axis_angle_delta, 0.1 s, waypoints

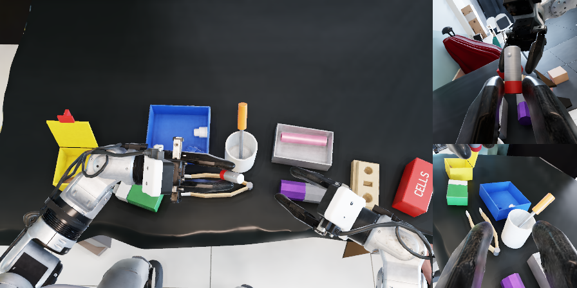R 281 -132 161, 37 89 -27, 92 -32 21, 33. L 264 -31 195, 15 -99 -2, -89 -13 -44, 14. Camera 91 -61 740, 37 9 -92, 24 -97 0

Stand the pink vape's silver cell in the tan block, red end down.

right position: -1.7 2.7 3.3; rotation: 0.96 0.25 -0.13 14.3; gripper: 3.3
left position: 0.1 0.0 0.0; rotation: -0.67 0.04 0.74 0.2; gripper: 0.0
